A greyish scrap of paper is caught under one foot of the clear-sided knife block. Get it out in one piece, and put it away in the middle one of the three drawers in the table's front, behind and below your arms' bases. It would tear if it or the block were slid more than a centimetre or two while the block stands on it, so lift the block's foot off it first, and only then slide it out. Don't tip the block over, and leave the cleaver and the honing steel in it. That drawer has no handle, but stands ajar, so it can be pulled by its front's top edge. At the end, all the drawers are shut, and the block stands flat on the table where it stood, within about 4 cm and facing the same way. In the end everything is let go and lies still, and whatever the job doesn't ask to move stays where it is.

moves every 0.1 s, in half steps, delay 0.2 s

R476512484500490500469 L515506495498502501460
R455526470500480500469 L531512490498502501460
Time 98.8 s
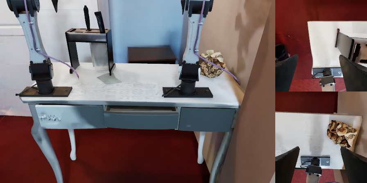C530 R566548523498590544600502500080 L392545526503587549600499495079

R444524463504476499483 L540514487496504501460
R436514457510472499500 L543508484500502500480
R434514456512472498500 L543504484503500501488
R433520454510470499500 L545506484503500501500
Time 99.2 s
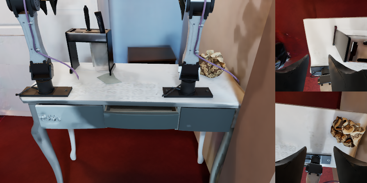C530 R557555517493591541599502512056 L398549524505589544600498491029

R452512469508480500500 L532502488
R455514470506480500500 L530504488503498501500
R448520468508478500500 L534506487503498501500
R437526459507474502500 L541508485503500501500
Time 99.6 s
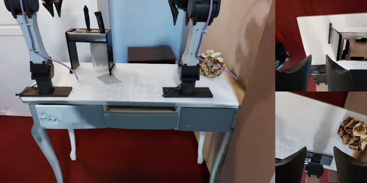C530 R550559512488590541597502524056 L403551522505590543600499490029

R454512468507484502500 L530502488
R455512470507486502500 L526504490503498501500
R446520469507482502500 L526506490
R437528459507478502500 L532510488503500501500
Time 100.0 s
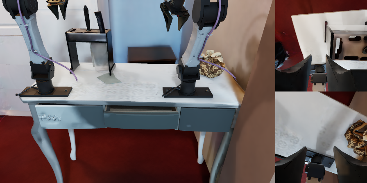C530 R540564506483590540592501538056 L409553521506591541599499488029

R457516470507486502500 L522506491
R457514471507488502500 L518504492
R451518469508486504500 L519506494504500501500
R439526460505480503500 L523510493
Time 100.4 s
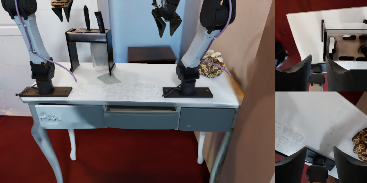C530 R531569500477590538586500551056 L414556519506591540599499487029

R457518471505490503500 L517506495
R459518469505490503500 L511502494
R455522464505486503500 L509498495
R448528454503480503500 L511498494504500499500
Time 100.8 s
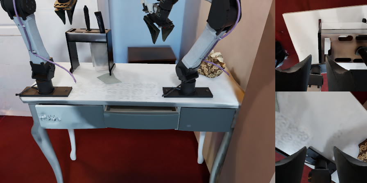C530 R521575492472590534577500564056 L417559518506592539599500486029

R465518469503490503500 L507498496
R472520463503490501500 L504496499
R471524455503486501500 L504496499
R467534441500478500500 L504494499
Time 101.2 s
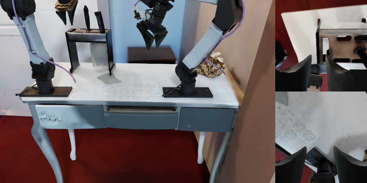C530 R516579486470591530570499571056 L418559518506592539599499486029

R475520462501488502500 L504494499
R477522459501488502500 L504494499
R470526453500484500500 L504494499
R468536439497478497500 L501496497
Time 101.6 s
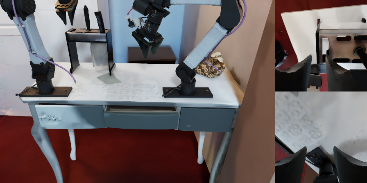C530 R511586476469592524558499581056 L418559518506592540599499486029

R474526458497488499500
R478528457499488498500
R474532450499484498500
R471540436498480494500
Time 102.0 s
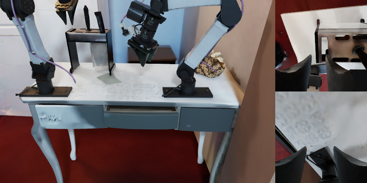C530 R507591467469593518547499588056 L418559518506591541599499486029

R480530456499488496500
R488528454501488496500
R489530445505486494500
R489540430505482490500
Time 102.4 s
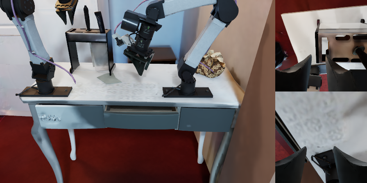C530 R504597457472595514535497594056 L418559518506591541599499486029

R492528454504490492500
R494526454505492494500
R493528445506488494500
R495538430509482489500
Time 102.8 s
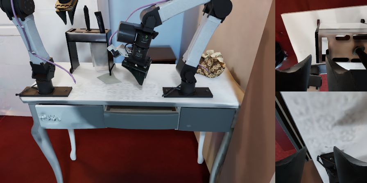C530 R504602449476596512526494596056 L418559518506591541599499486029

R495530451506490494500
R492524454505492496500
R489520453506492498500
R490522449505490496500
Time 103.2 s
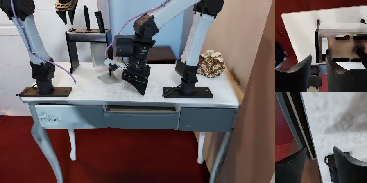C530 R505609440483598514514489598056 L418559518506591541599499486029

R483514453504492499500
R477504459501494504500
R470496465500498506500
R469492468499498509500
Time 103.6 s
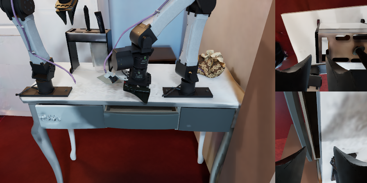C530 R508615433491598517504484599056 L418559518506591541599499486029

R470492470499498509500
R471494469499498509500
R471494469499498509500
R471494469499498509500
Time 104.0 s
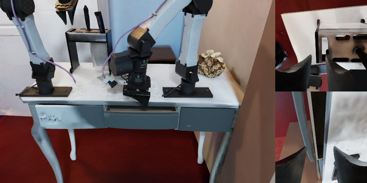C530 R507616431492598517502483598056 L418559518506591541599499486029

R471494469498496507500
R473492473497498509500
R473490479497500509500
R473488481497500509500
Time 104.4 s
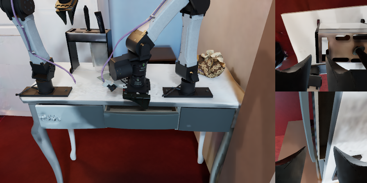C530 R507617429493598518499482598056 L418559518506591541599499486029

R474488483497502509500
R474488483497502509500
R474486483497502509500
R479490486497500509500
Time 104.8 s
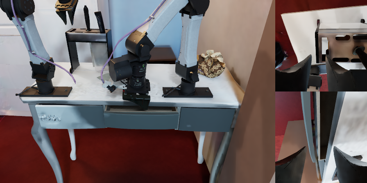C530 R506616428492598517500482598056 L418559518506591541599499486029

R487494492498500507500
R495498497
hold
hold
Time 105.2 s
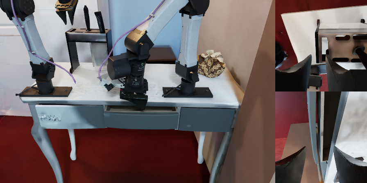C530 R504616427489598517500483599056 L418559518506591541599499486029

hold
R498510494 L499510504
R498520488 L498520507500498500500
R503530491 L497520503
R510538499503500495500 L496514499
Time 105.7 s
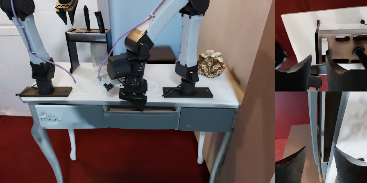C530 R502617424486598515501485599056 L418561519506591541599499486029

R514546506504502492500 L496508499
R521554514506502492500 L496508499
R529560518507500489500 L495510497
R531560520507500489500 L495514497
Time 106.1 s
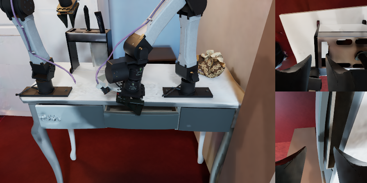C530 R500621422484598514501486599056 L418563519506591540599499486029

R531554520507500489500 L495516497
R532550521507500489500 L495516497
R530536516507500489500 L495516497
R530530507505500490500 L496516499
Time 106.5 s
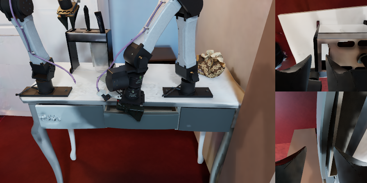C530 R500627422484598514501486599056 L418566519506591540599499486029

R529528480505500488500 L496512499
R529526453503502489500 L495508497
R527526425500504487500 L495502497
R526524404492508488500 L496498499
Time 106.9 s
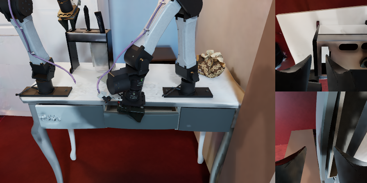C530 R500628420482596521498478598057 L418569519506592540599499486029

R524522402488510489500 L496498499
R524522402488512489500 L497498499502498499471
R524524402489512487500 L497498499502498499471
R523524407489510487500 L498498501502498499486
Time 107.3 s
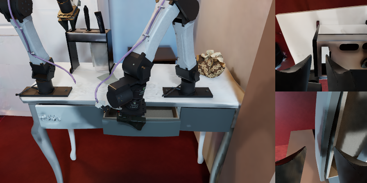C530 R500628406482596521497478597057 L418569518506591540599500487015

R522524403490510488500 L500498500502500499485
R522524403490510488500 L502498499502500499485
R521526420492510488500
R521522435492510488500
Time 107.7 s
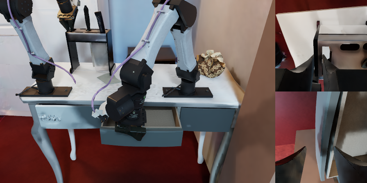C530 R500627392482596520497479598057 L418569518506591541599499488015

R522522449494510487500
R521498473498508488500
R521474487498506488500 L502500499498500501490
R519450513497504490500 L501502497
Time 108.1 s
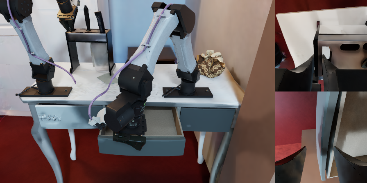C530 R501627384484597517500482598057 L418569518506591541599499488015

R512434532 L503504497497500499490
R506430534494502500500 L503504497
R502434552494502502500 L503506497497500497490
R500450580500504500500 L503506495494500495490
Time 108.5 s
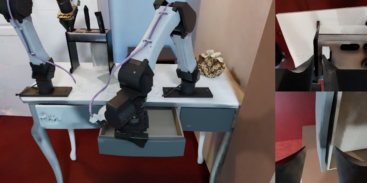C530 R502619385485598516500484599057 L418569518506591541599499488015

R503460604506504498500 L503508495494500495490
R506476580508500498500 L503508495494500495490
R498484580510500499460 L503508495494500495490
R493496590513500496460 L503508495494500495490
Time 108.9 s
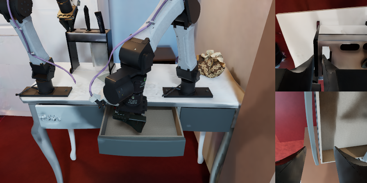C530 R500611394483597514505486599057 L418569518506591541599499488015

R485498612516502497461 L500508494494500494490
R490494589514500498482 L500508494494500494490
R492494587514498498495 L500508494494500494490
R489498592514500498500 L500508494494500494490
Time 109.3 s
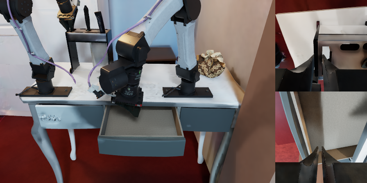C530 R497611405483597519509482598000 L418569518507591541599498488015

R484500608516502497500 L498510494494500494490
R491500591513500496500 L498510494494500495490
R492500587513500496500 L498508494494500495490
R488500590514500498500 L496510495492500496490
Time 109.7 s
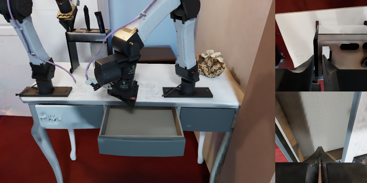C530 R493610418484595525512476596000 L418569518508591541599496488016

R484500602516502497500 L496508495494500495490
R491498585514498498500 L496508495494500495490
R493498584514498498500 L496508495495500497490
R492500588514498498500 L494508495
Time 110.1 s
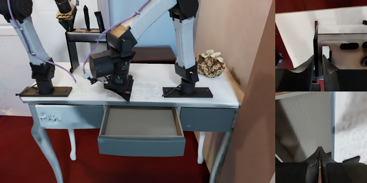C530 R488610428485594531515472595000 L418569518510591540599494488016

R488500600516502497500 L494508495
R495500583513500496500 L496508495496500499490
R497500583513500494500 L496508495
R494500588513500494500 L494508495495500497490
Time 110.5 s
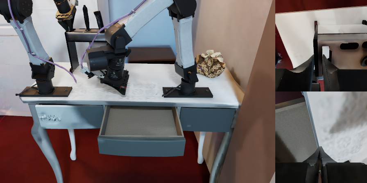C530 R484610440484592536519467593000 L417569518511591540599493488016

R489502600515502495500 L494508495
R495502579513498494500 L496508495
R497504578514498491500 L498508494
R494506581514500491500 L499508496
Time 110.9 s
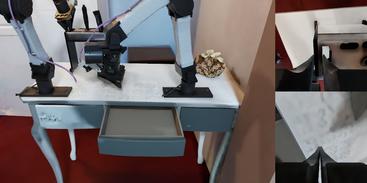C530 R479609452484590541523463590000 L417569518512591540599492488016

R486508595516502491500 L497508497
R490508576514500491500 L497508497
R485506574512500492500 L497508497
R479502580513500494500 L499508496
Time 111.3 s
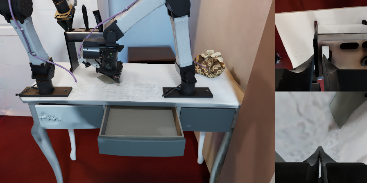C530 R476610464486588546525458587000 L416569518513591540599491488016

R475502587513502494500 L499508498
R487504567510500493500 L499508498
R488506556510498493500 L499508498
R488506550508498493500 L499508496
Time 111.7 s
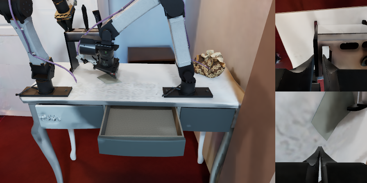C530 R472610474487585550528454585000 L416569518513591540599491488016

R488508550506500494500 L499508496
R492508547506500494500 L499508498
R494506540506500494500 L499508498
R497506530504500492500 L499508498
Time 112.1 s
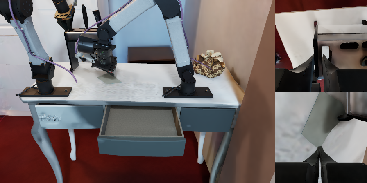C530 R469610480487584553528452583000 L416569518513591540599491488016

R498506528505500494500 L499508498
R500508527503500495500 L499508498
R499508530503500495500 L499508498
R499508530504500492500 L499508498
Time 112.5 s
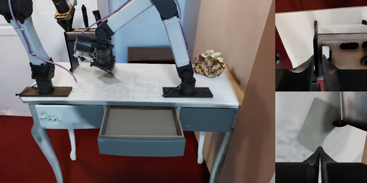C530 R468610483488583554529451582000 L416569518513591540599491488016

R500508525504500492500 L499508498
R502508520502500493500 L499508498
R505506515 L499508496
R507506515 L499508498
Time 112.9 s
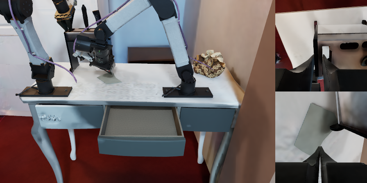C530 R467610485488583555529450582000 L416569518513591540599491488016

R508508512 L499508498
R508508512 L499508498
R507506510 L499508498
R506504506 L499508496
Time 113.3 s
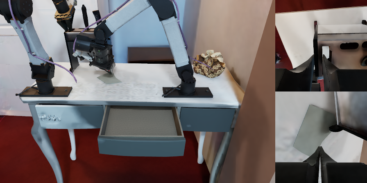C530 R467611486489583555529449581000 L416569518513591540599491488016

R503500503 L499508498
L499508498
L499508498
L499508498
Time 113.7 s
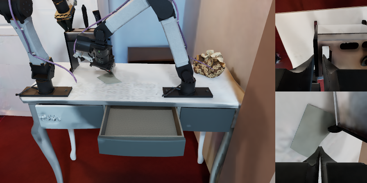C530 R467611487490583555527449581000 L417569518513591540599491488016

L499508498
L499508496
R478504511 L499508498
R457506522 L499508498
R435510533 L499508498
R432510536 L499508498
R453506523 L499508496
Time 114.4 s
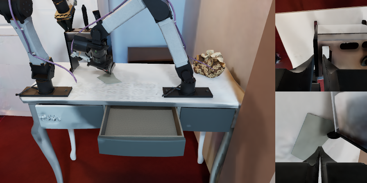C530 R459612491491582556528448581000 L417569518513591540599491488016

R460504519 L499508498
R459504517 L499508498
R453506519 L499508498
R465512515 L499508498
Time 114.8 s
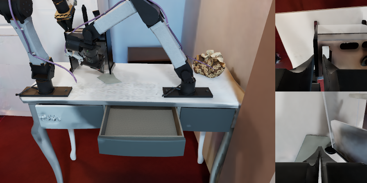C530 R451613495490582556528448581000 L417569518513591540599491488016

R474514510 L499508498
R482510503 L499508498
R491514499 L499508498
R495518497 L499508498
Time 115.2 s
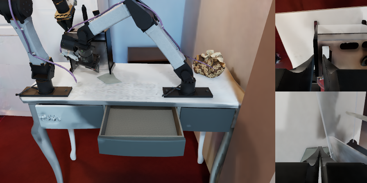C530 R448614498491582557528448580000 L417569518513591540599491488016

R497522497 L499508498
R497526497 L499508498
R499528498 L499508498
R503530497 L499508498
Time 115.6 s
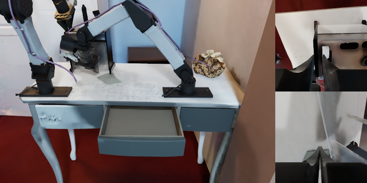C530 R447616498490582557528448580000 L417569518513591540599491488016

R507528496 L499508498
R510528493 L499508498
R510526493 L499508498
R512526492497498497500 L499508498
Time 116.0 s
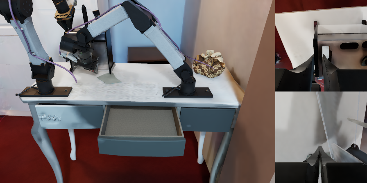C530 R446616499489581557529448580000 L417569518513591540599491488016

R512526492496498495500 L499508496
R514524491496498495500 L499508496
R510516493 L499508498
R508512493 L499506498
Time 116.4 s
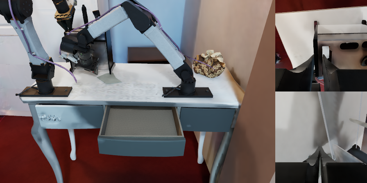C530 R446618499489582557528448580000 L417569518513591540599491488016

R508512493 L499508498
R508512493 L499506498
R508512493 L499506498
R508512493 L499506498
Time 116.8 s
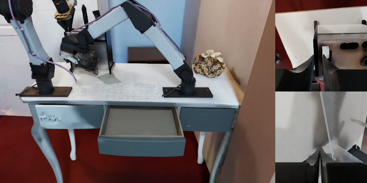C530 R446618499489581557527447580000 L417569518513591540599491488016

R508512493 L499506498
R508512491 L499508498
R508512493 L499506498
R508512493 L499506498
R508512493 L499506498
R514512485 L499506498
R523512478 L497506499
R531512471 L499506498
R539512465492500496500 L499508498
R539510463493502498500 L499508498
R537510457492502500500 L499506498
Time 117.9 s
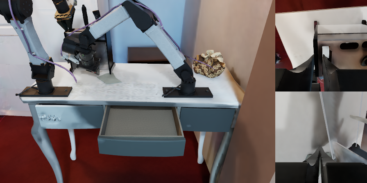C530 R450618498490580559527445579000 L417569518513591540599491488016

R534510454492502502500 L499508498
R533508452490502503500 L499508498
R531508451490502503500 L499506498
R530508449489502504500 L499508498
